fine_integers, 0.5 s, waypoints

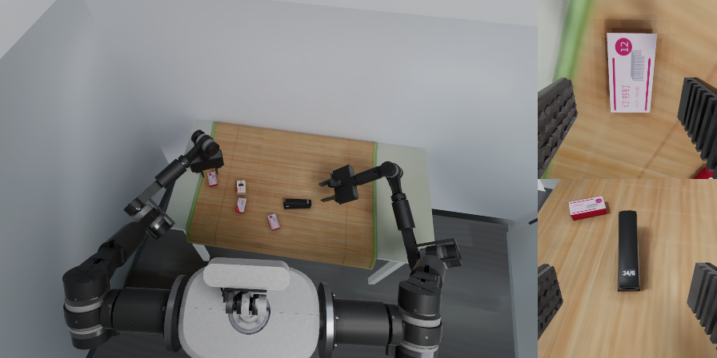R 537 -247 140, -6 76 -65, 100 9 0, 67. L 643 260 70, 0 0 -100, 31 -95 0, 57. Camera -83 -45 1383, 47 2 -88, 5 -100 0
53683,-24682,14043,-16206,-17657,-7519,6745,64337,26024,7002,30996,4920,50,5684

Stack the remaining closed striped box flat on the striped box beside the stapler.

53663,-24661,14046,-16194,-17661,-7524,6816,64355,25943,2072,31016,4866,-1,5089
